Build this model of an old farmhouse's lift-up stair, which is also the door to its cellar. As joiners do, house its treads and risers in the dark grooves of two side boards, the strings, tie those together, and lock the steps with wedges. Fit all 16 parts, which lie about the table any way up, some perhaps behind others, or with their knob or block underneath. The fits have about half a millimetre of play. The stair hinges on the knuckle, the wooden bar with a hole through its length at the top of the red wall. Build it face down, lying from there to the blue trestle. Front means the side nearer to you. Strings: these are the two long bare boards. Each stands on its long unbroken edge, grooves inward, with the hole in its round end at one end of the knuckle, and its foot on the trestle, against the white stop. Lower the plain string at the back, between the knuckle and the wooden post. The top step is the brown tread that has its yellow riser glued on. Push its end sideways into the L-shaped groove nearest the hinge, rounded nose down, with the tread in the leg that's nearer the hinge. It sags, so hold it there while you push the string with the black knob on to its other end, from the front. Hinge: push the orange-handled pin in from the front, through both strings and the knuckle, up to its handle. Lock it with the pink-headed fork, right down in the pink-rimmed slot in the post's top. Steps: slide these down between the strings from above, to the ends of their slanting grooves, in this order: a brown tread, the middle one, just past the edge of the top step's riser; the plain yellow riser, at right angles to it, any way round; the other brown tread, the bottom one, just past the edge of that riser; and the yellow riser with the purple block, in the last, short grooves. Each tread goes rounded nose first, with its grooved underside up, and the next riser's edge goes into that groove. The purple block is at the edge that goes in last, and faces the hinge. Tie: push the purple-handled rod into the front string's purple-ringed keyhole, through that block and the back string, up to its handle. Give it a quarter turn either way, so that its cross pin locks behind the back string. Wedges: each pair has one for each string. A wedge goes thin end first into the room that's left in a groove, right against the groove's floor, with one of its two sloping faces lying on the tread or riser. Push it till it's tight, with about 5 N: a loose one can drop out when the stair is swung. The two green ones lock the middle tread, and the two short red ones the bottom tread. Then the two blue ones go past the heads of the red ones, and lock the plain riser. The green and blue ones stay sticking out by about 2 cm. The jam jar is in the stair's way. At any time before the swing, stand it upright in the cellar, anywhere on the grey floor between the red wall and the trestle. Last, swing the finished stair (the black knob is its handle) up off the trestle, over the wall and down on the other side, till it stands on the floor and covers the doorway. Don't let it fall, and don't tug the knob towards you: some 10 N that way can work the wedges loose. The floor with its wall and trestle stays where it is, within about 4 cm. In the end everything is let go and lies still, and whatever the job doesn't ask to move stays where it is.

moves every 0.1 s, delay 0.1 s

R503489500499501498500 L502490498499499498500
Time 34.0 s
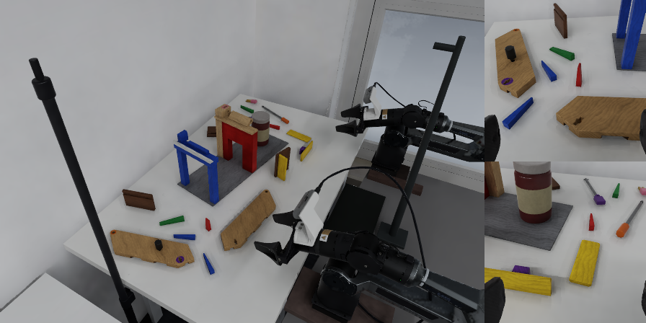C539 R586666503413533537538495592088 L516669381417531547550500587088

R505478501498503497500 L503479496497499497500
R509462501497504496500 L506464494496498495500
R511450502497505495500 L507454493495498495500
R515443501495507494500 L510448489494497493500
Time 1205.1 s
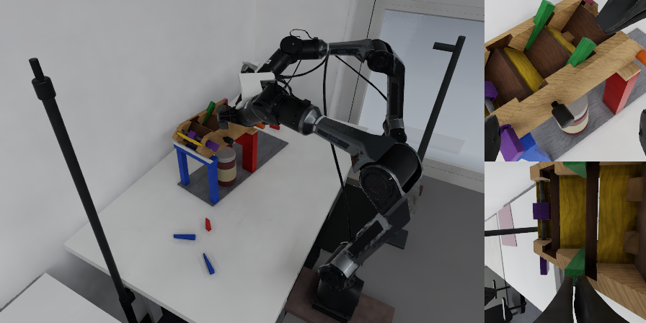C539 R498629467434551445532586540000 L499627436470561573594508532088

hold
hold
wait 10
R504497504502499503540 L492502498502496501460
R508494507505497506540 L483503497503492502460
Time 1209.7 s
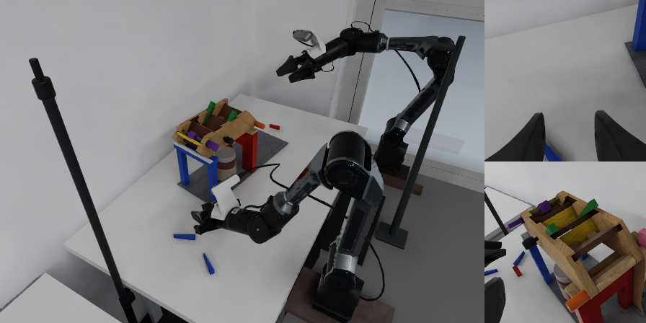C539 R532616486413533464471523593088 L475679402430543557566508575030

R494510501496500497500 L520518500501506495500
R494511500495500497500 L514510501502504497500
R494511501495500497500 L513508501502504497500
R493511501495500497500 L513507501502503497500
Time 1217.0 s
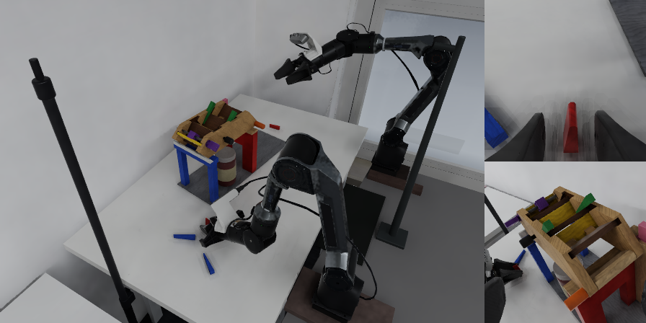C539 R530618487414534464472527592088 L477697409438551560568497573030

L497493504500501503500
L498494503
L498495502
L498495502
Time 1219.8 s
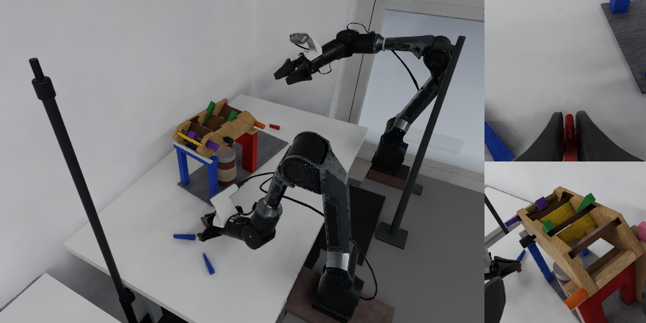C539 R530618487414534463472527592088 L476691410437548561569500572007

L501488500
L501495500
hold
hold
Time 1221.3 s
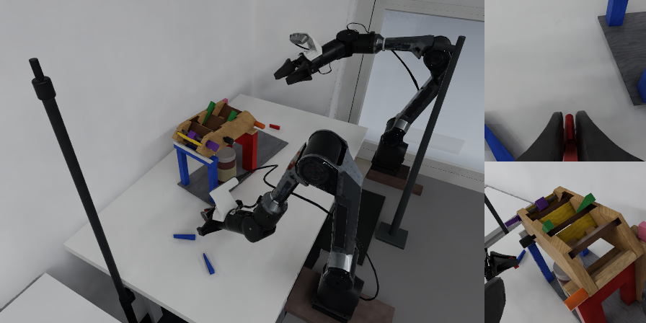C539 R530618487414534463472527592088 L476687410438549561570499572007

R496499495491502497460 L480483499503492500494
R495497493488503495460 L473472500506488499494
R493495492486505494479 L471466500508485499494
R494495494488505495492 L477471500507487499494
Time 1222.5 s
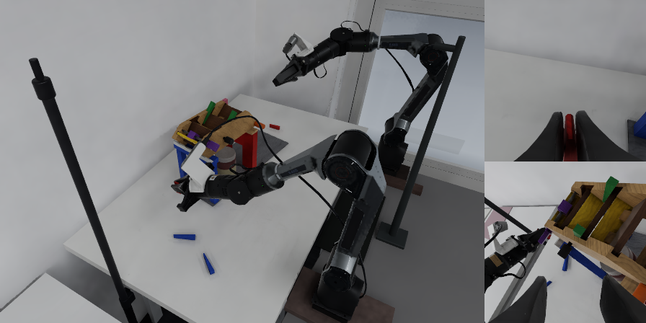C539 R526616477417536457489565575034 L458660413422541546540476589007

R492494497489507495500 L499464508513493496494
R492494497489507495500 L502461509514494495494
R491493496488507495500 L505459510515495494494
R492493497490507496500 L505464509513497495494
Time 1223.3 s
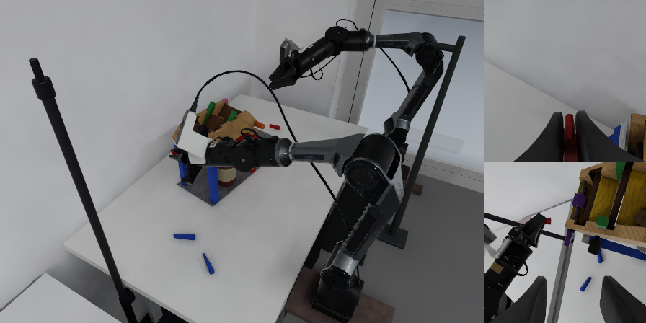C539 R521613470420536453509586550033 L460635420420537547521443579007

R491490495487509495500 L517467513516500491494
R489488492484510493500 L521469516519501489494
R489487492483510493500 L523471517519502488494
R489487491483510493500 L523478518518503487494
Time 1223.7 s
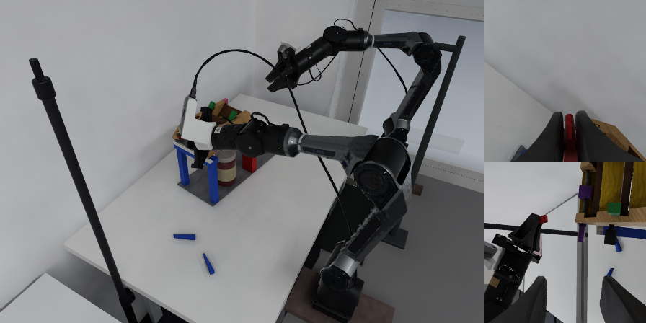C539 R519612466421536451520591535033 L465627424423537552512428569007

R489486491483510494500 L524482518517503486494
R489485491483510494500 L525485519516503485494
R490484491484511494500 L525488519516503485494
R490484491484511494500 L525491519516503483494
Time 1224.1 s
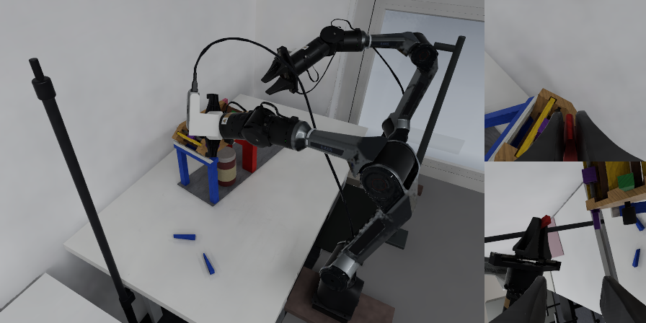C539 R516610460422536449534593513033 L472621430431538561500415553007

R490483491484511494500 L525494519516504483494
R487483490484510495500 L526495519516504482494
R485483489484510496500 L526496520516504482494
R480488491491508500500 L527495520515504481494
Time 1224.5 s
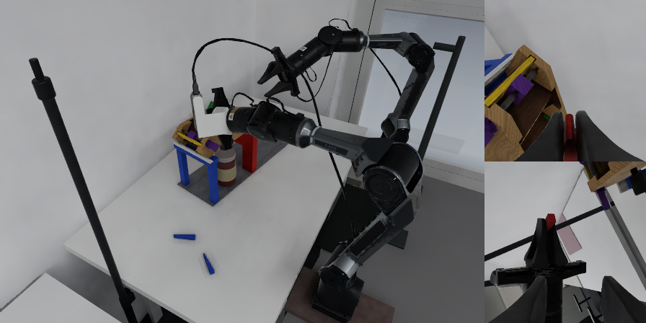C539 R513609453423536447549587489033 L481617436441539570482408536007

R478491495497507503500 L527495519514505482494
R482491501501506506500 L521497514510504486494
R487489505503506507500 L519496513509504489494
R490486507503505508500 L518496512508504489494
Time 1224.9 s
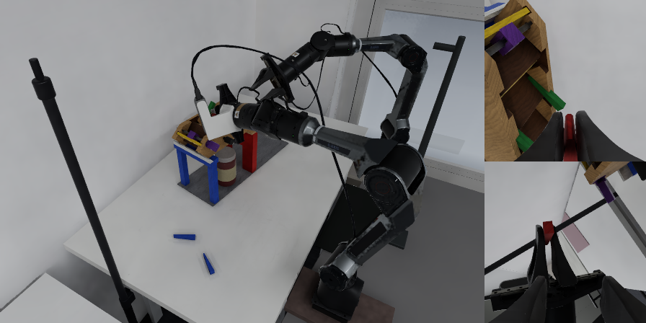C539 R508611449424537447552584483033 L486615440448538576470408525007

R491484507503505508500 L518497512508504489494
R492483507503505509500 L517498510506504490494
R494483508503505509500 L515498509505504492494
R495482509503505508500 L514498508504504492494
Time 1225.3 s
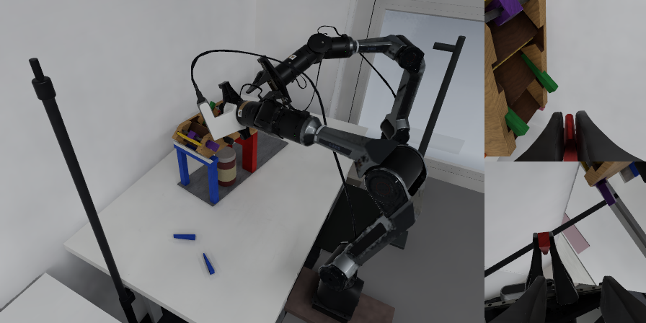C539 R507612448424537447552584483033 L490614442452537580462409519007

R496482510503504508500 L515498509505504492494
R497481510503504508500 L515498509505504492494
R498482510504504508500 L514498508504504493494
R498482509503504508500 L512500507503504494494
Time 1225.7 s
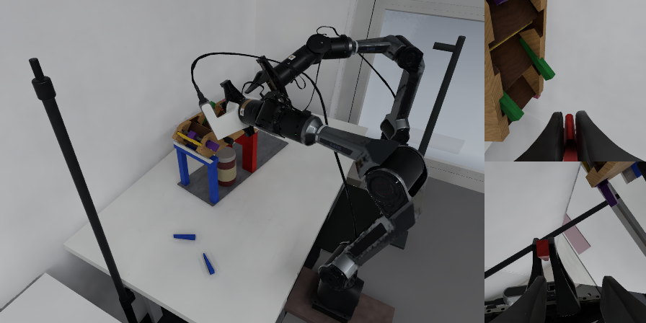C539 R506612448424537447552584483033 L492612444455535582457411514007

R498482509503504508500 L510501505501504496494
R498482509503504508500 L509501505501504497494
R498482509504504508500 L508502504500504497494
R498482510503504508500 L508501504500503498494
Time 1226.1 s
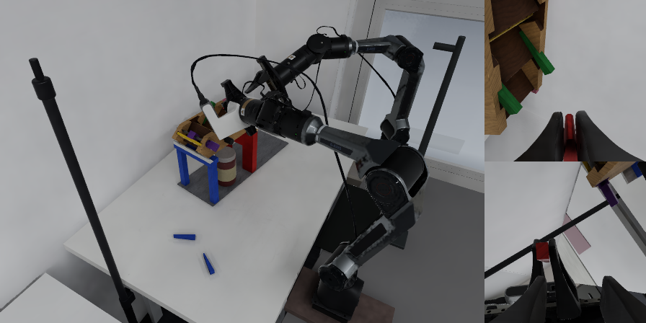C539 R506612448424537447552584483033 L493612444456535583455412513007

R498482510503504508500 L507502504500503498494
R499483510504504508500 L507501504500503498494
R499483509503504508500 L506502503500503498494
R499482509503504508500 L506501503500503498494
R499482509503504508500 L506502503500503498494
R499482509503504508500 L506502503500503498494
R498482510503504508500 L506501503500503498494
R498483510503504508500 L506502503500503498494
R499483509503504508500 L506502503500503498494
R499482509503504508500 L506502503500503498494
R499483509503504507500 L506502503499503498494
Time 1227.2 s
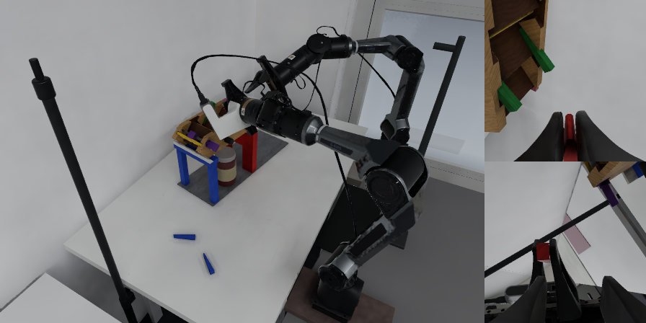C539 R506612448424536447552584484033 L493612444456535583455412513007

R499483510503505507500 L506502503499503499494
R499482510503505508500 L505501503
R498482510503504508500 L504501502
R498482510503504508500 L504501502
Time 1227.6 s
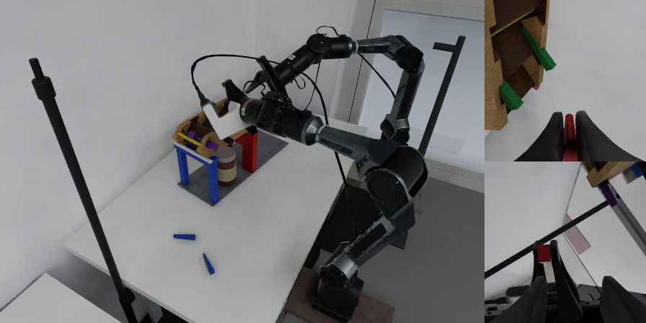C539 R506612448423537447552584483033 L493612444457535583454412514007

R498482510503504508500 L504501502
R499482509503504508500 L504501502
R499482509503504508500 L504501502
R499482509503504508500 L504501502
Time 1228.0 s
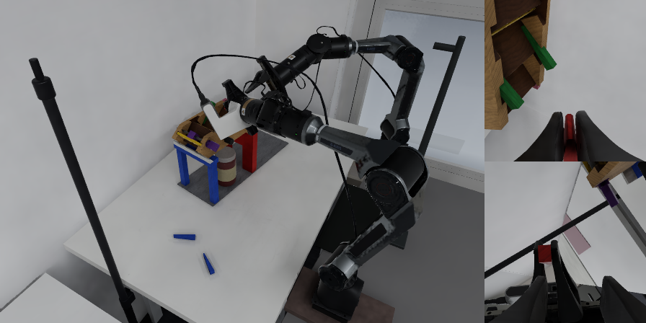C539 R506612448424537447552584483033 L494612445458536583454412514007

R499482509503504508500 L502501502
R499482509503504508500 L501500502
R499484508503504507500
R500487506502503506500
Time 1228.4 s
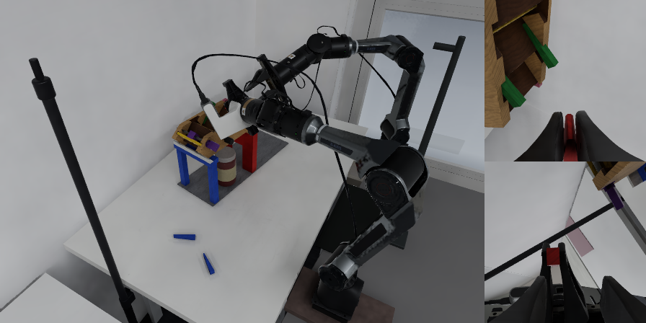C539 R505611449422535449549585483033 L494612445458536584454412515007

R501491504502502503500 L501501501
R501495503 L501501501
R501496502 L501501501
R501495502
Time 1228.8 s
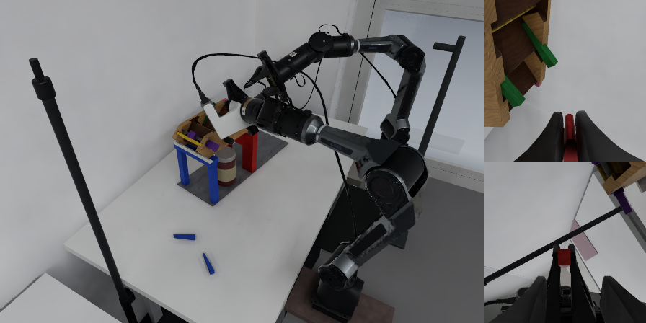C539 R505609450420534451547587484033 L494612445459536584454412515007

R501494501
R501494501
R501494501
R501494501
R501494501
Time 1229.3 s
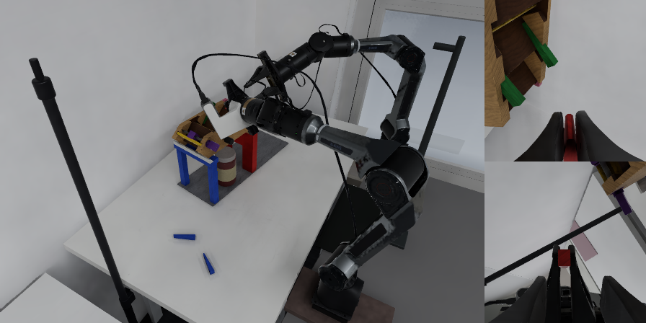C539 R505609450420534451547587484033 L494612445459536584454412515007

R501495501
R501496501
R501498501
hold
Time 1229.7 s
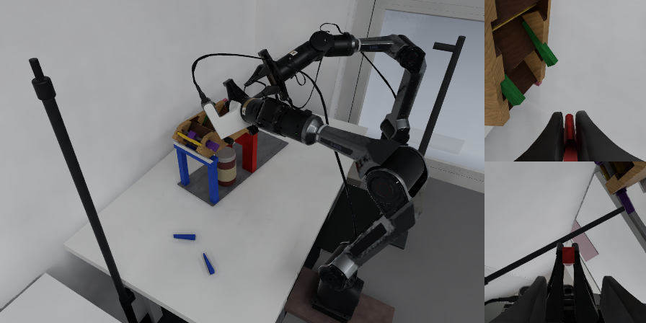C539 R505608450420534451546587484033 L495612445459536584454412515007

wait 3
R494502497
R488504493
R484506490500500501500
R482509491
R483510493
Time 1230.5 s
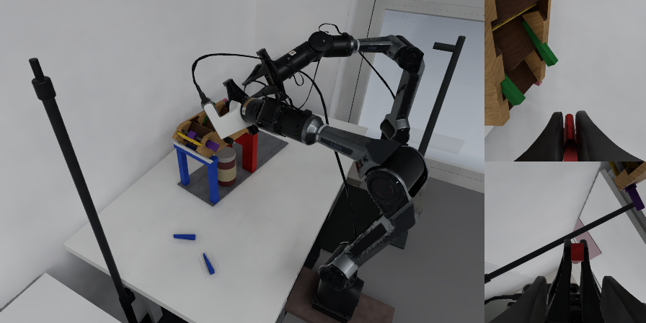C539 R502608447419532451545588484033 L495612445459536584454412515007

R488508496
R490506497
R490506497
R491505497
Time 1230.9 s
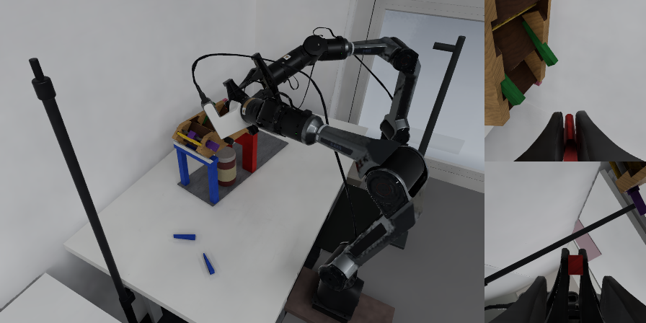C539 R500609446419532450545588484033 L495612445459536584454412515007

R491506497
R490506496
R491505497
R493505498
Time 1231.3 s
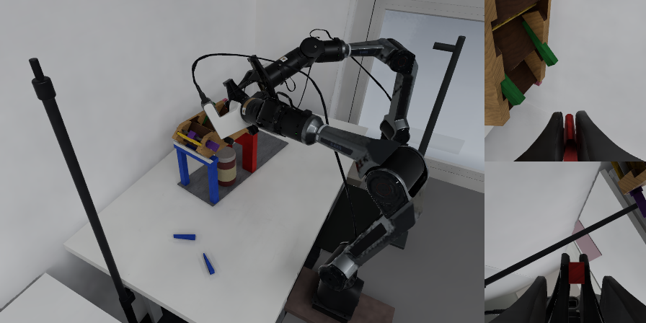C539 R497610444419532450545588484033 L495612445459536584454412515007

R496504500
R497502500
R497502500
R497502500
R497502501
R497502501
R497502501
R497502501
R497503501
R497503501
R497502501
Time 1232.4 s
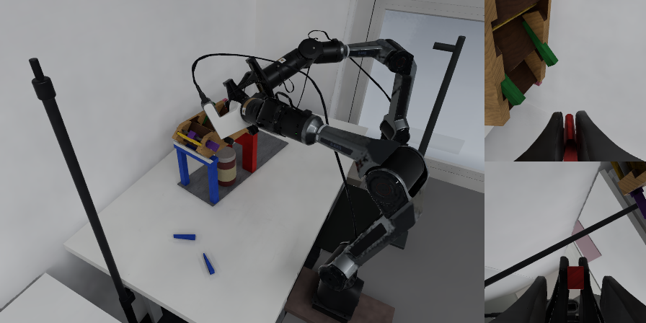C539 R497611444419532450545588484033 L495612445459536584454412515007

R498502500
R498501500
R498501501
R498501501
R498502500
R499502500
R499502501
R498502500
R498502500
R499502501
R499502501
R499502501
R499502500
R499502500
R498502501
R498503501499500500500
R497505502
R497505501499499500467
R498506501499499499467
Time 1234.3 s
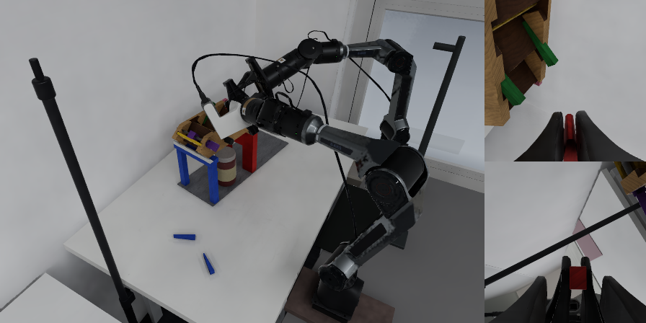C539 R497610444419531450544588484019 L495612445459536584454412515007

R498506502500500499482
R498505503500501499493
R498505503500501499493
R498505503500501499493
R498505503
R498504503
R498505503
R498504503
R498504503
R498504503
R498504503
R498504503
R498504502
R499504502
R499503502
R499503502
R499503502
R499503502
R499503502
R499503502
R499503502
R499503502
R499502502
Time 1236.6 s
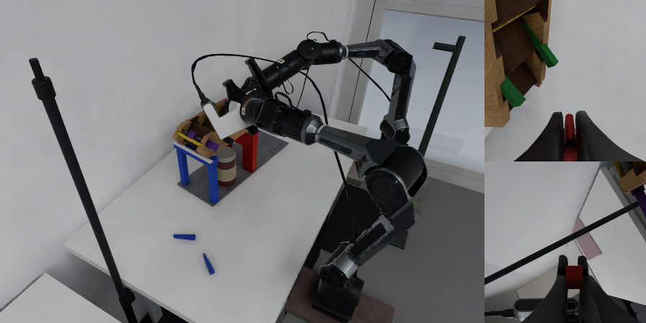C539 R497611443420532449545588484009 L494612445459536584454412515007

R499502502
R499501502
R499501502
R499501502
R499501502
R499501502
R499501502
R499501502
R499501501
R499501501
L500499500501500500514
R499501501 L500499500501500500513
L500499500500500500509
R502498497 L497500499
R503495496 L496500499
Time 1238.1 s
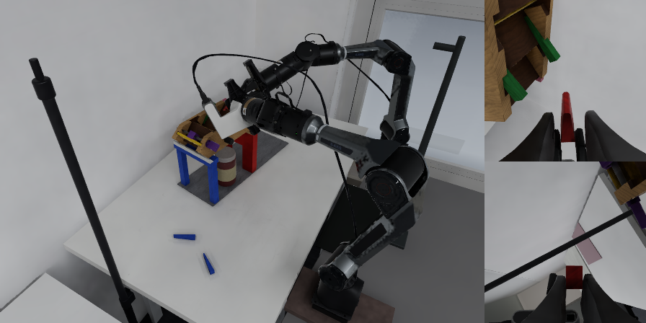C539 R495613445419532451545588483009 L496612445460536584454413516018

R503495496 L496500499
R503496496 L498498495
R503495496 L500496491
R503495496 L501495487
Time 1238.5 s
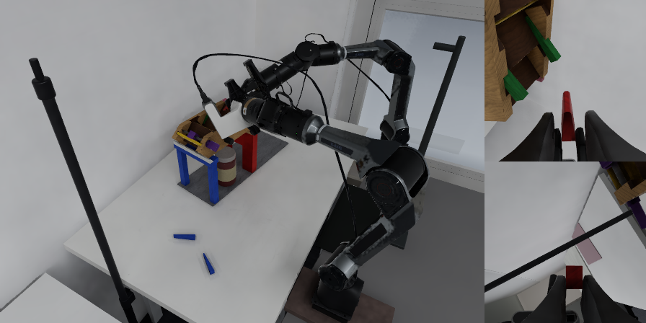C539 R495613445419532451545588483009 L496611445460536585454412516018

R503495495 L501497485
R503496495 L500499483500497499500
R503495495 L497500483500496499500
R503495495 L496500484500496499500
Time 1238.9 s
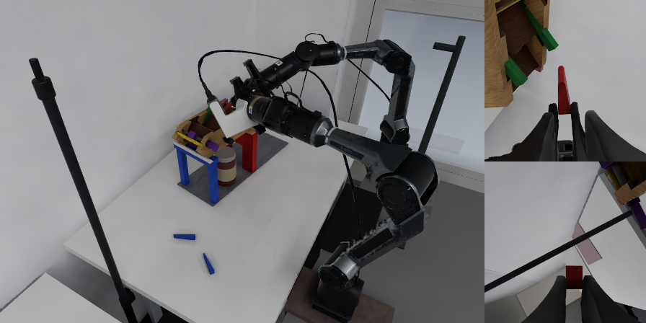C539 R495613445419532451545588483009 L500609441462535585455412516018

R503496495 L494502488499496499500
R503495495 L494503490499497499500
R503495495 L494503490499497499500
R503495495 L494503490500496499500
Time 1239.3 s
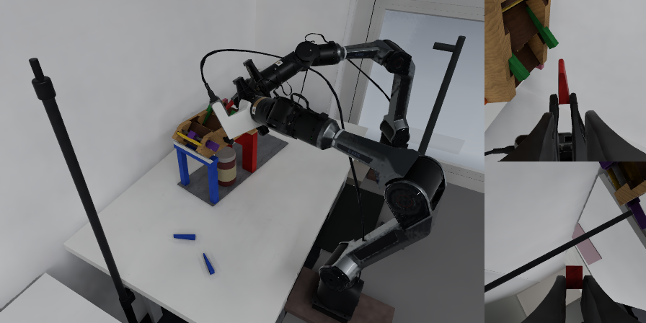C539 R495613445419532451545588483009 L501608438462535585455412516018

R503495495 L494502490500496499500
R503495495 L493503490500496499500
R503496496 L491504492500496499500
R503496496 L491505494500496499500
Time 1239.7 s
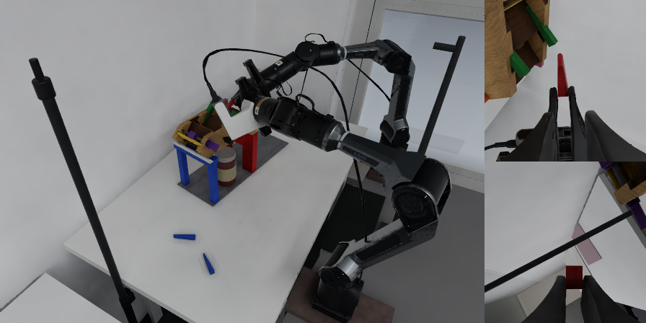C539 R495613445419532451545588483009 L502606436461535585455412516018

R503496496 L490506496499496499500
R503496496 L490506497499497498500
R503496496 L490506497500497498500
R503496496 L489505498500497499500
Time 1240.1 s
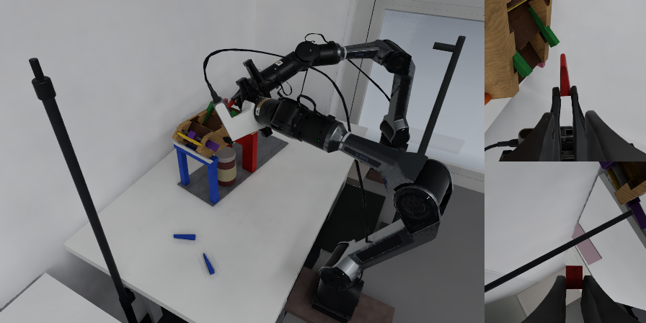C539 R495613445419532451545588483009 L503607435461536585455412516018

R503496496 L489504498500496499500
R502497497 L489504498500496499500
R502497498 L489504498501496499500
R502496498 L488504498501496499500
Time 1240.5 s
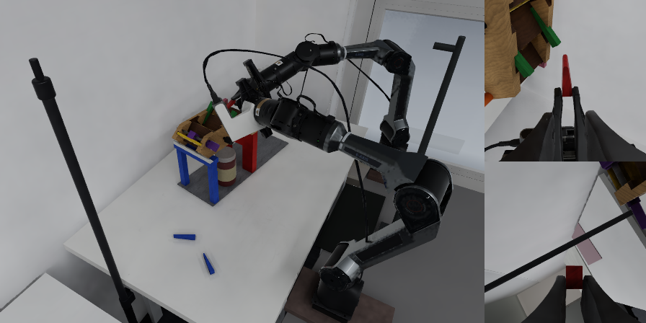C539 R495613445419532451545588483009 L503607435462536585455412517018

R502497498 L488504498500496499500
R502497497 L489504498500496499500
R502497497 L489504498500496499500
R502497497 L488504498500496499500
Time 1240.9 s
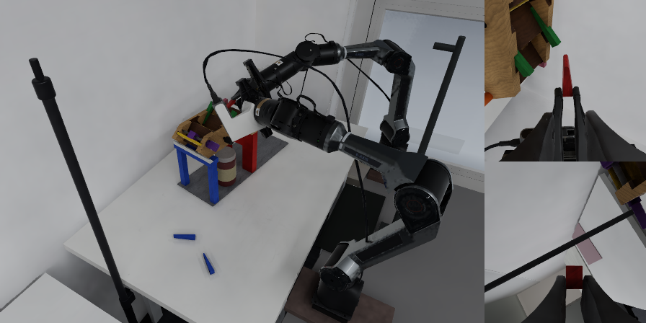C539 R495613445419532451545588483009 L503607435462536585455412516018

R502497497 L488504498501496499500
R502498498 L488503498501496499500
R502498498 L489504499500496499500
R502498498 L489504499500496499500
R502498497 L489504498500496499500
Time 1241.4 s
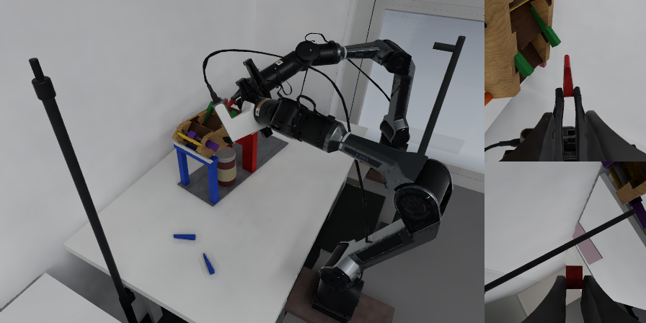C539 R495613445419532451545588483009 L503607435462536585454412516018

R503498497 L489503498501496500500
R503498497 L489503498501496500500
R502498498 L489503498501496500500
R502498498 L488503499501496499500
R502498498 L488504499500496499500
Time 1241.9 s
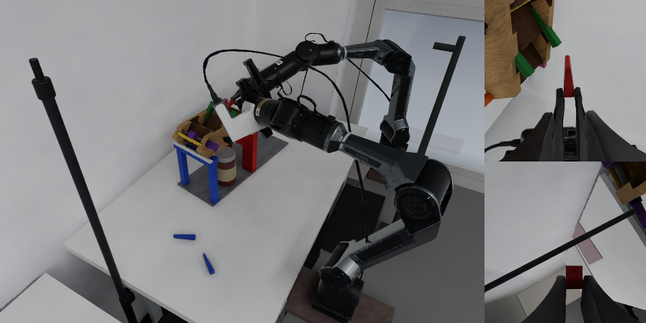C539 R495613445419532451545588483009 L503607435462536585455412517018

R503498497 L488503499500496499500
R503498497 L488503499501496499500
R502498497 L488503499501496499500
R502498498 L488503499501496500500
R502498498 L488503499501496500500
R502498498 L488503499501496500500
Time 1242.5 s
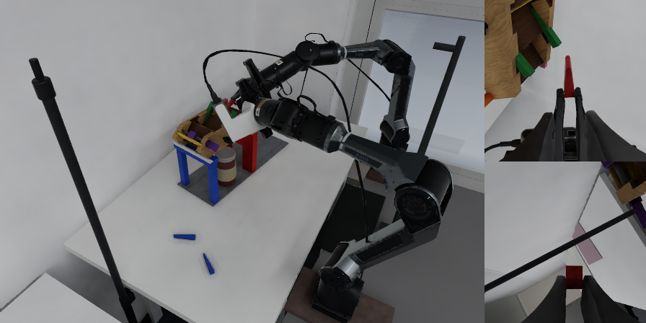C539 R495613445419532451545588483009 L503607435461536585454412516018

R502498497 L488503499501496499500
R503498497 L488503498500496499500
R502498498 L489504499500497499500
R502498498 L490504499500497499500
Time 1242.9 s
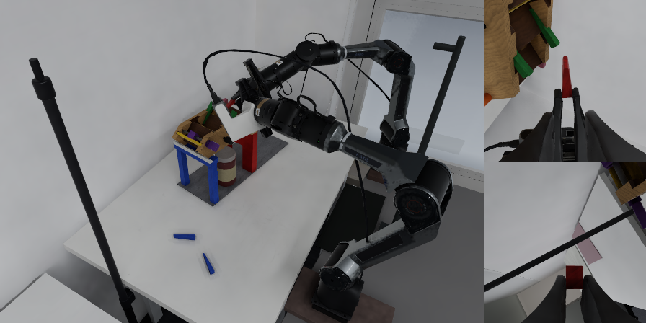C539 R495613445419532451545588483009 L502607435461536585455412516018

R502498498 L490504499
R502498498 L491504500
R502498498 L491504500
R502498498 L491504499
R502498498 L490504499500497499500
R501498499 L490504499500497499500
R501498500 L490504499
R501498500 L491504500
R501498500 L491504500
R501498500 L491504500
R501498500 L490504499500497499500
R501497500 L490504499500497499500
R500498500 L492504500
R500498500 L492503500
R500498501 L492503500
L493504500
L493504500
L493503500
L493503500
L493503500
L493503500
L493503500
L494503500
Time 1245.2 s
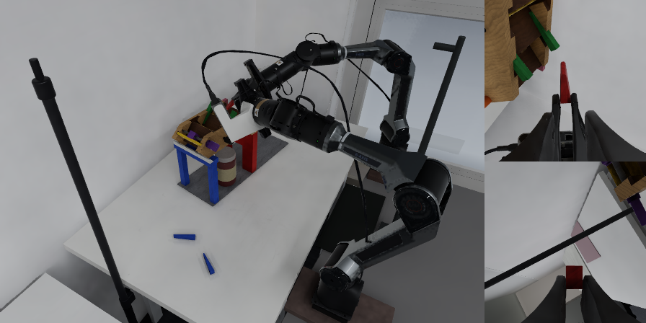C539 R496613444420532450545588484009 L501607435460536585454412515018

L496502499
L498501499
hold
hold
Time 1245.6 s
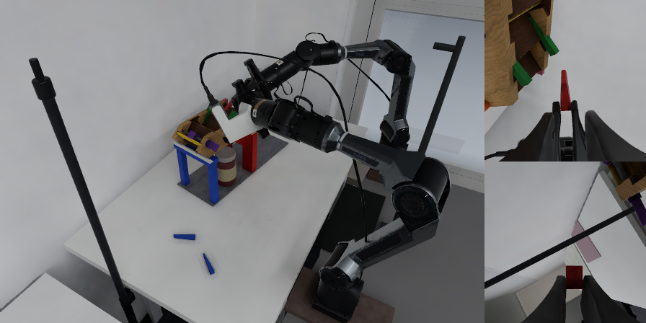C539 R496612444419532450545588484009 L500607435459536584454412515018

hold
R496502501504499501493 L498503501498502504540
R492504503508498501493 L496504501496504508540
R487508506514497502493 L494506502493506513540
R481517510518497501493 L493508502491508516536
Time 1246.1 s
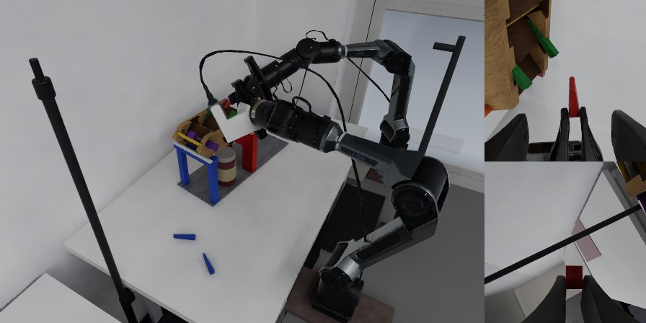C539 R495610444420532450543589488009 L499608435459536584458411518058

R477524517522498501493 L493509502490509518524
R474525522524499501493 L493508502490510519509
R474524527525501501493 L495508502489511520500
R474523530525502501493 L495508502489512520500
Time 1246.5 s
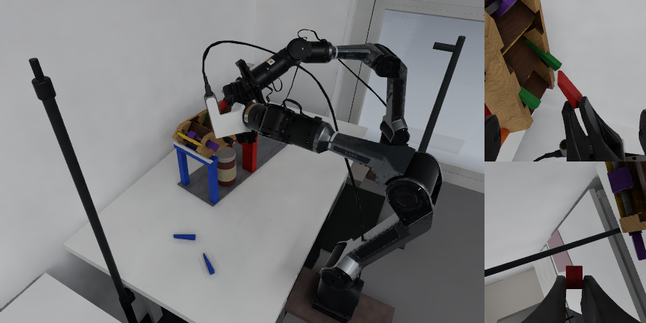C539 R490615447421541454541591510009 L496611435459536584478407529088

R475521532524503501493 L497508502490512519500
R477518532521503501493 L498506502492511517500
R480514529518504501493 L500504502493510515500
R484511526514504501493 L502504502494509512500
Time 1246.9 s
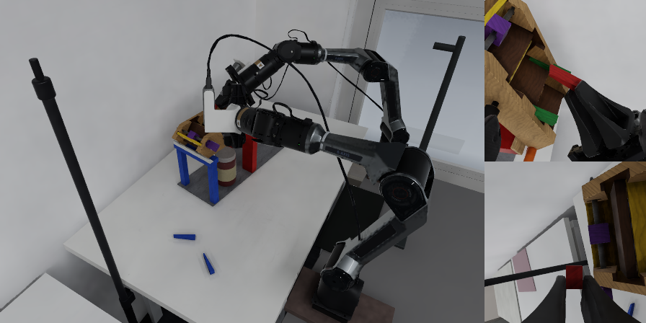C539 R483621454422551465541585533009 L492614434459536584503408540088

R487508523512504502493 L504504503495508509500
R489505521509504502493 L505503503497507507500
R490503520508504502493 L506502503497507505500
R490503519508503502493 L506502502498507504500
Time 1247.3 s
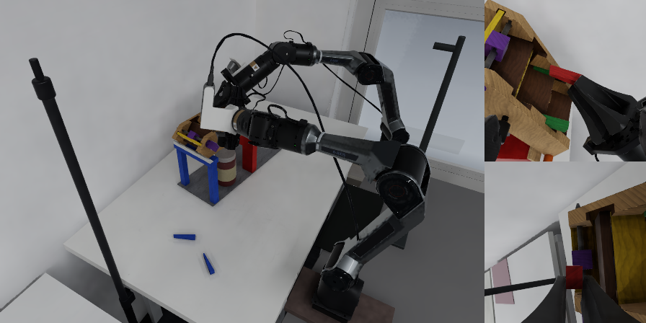C539 R481624458421554470541582541009 L491616434459536584512411544088

R490503519508503502493 L506502502498506504500
R490503519508503502493 L507500503498506505500
R491502518507503502493 L508500503498506504500
R493500515505503502493 L508501503499505502500
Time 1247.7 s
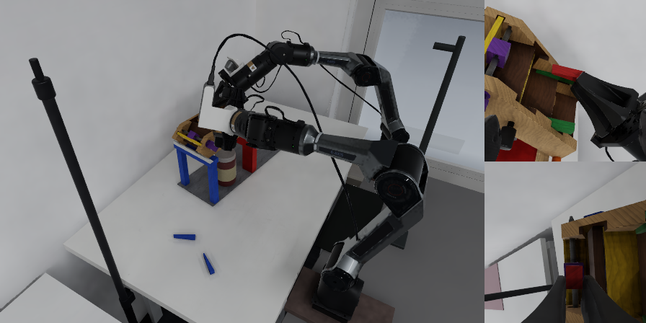C539 R479625460421556474541579545009 L490617434459536584517413546088

R494499512504503503493 L508500503500505501500
R495498511503503503493 L509500503500504500500
R495498511503503503493 L509500503500504500500
R495498510502503503493 L509500502500504499500
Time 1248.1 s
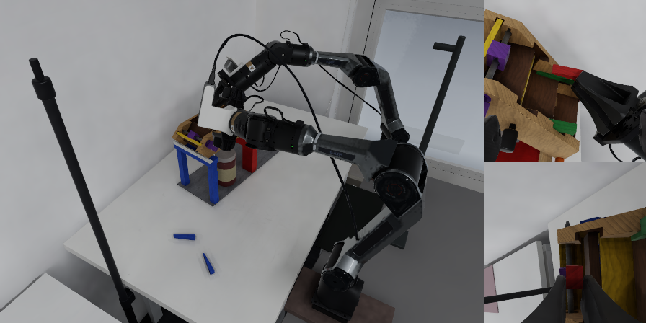C539 R478625461422557475542578546009 L490617434459535584519413546088

R495498510502503503493 L508500502500504499500
R495498510502503503493 L509499502500504499500
R495498510502503503493 L509499503500504499500
R495498510502503503493 L510499503500504499500
R495498510502503503493 L510499503500504500500
R496498509502502502493 L509499503500504500500
R497498506 L509499502500504500500
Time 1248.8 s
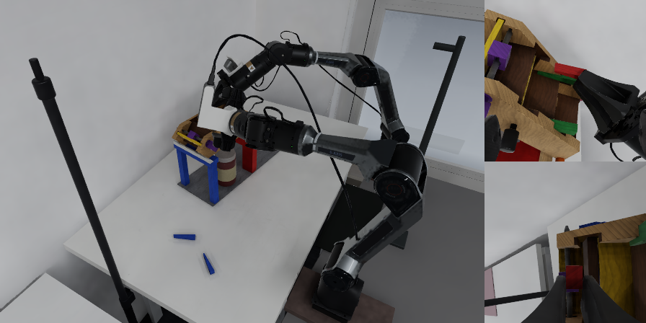C539 R478625463420556477541578547009 L490617434459536584519413546088

R498499503 L509499502500504500500
R499499501 L509499502500504500500
R499499501 L509499503500504500500
R499499501 L509499503500504500500
R499499501 L509499502500504499500
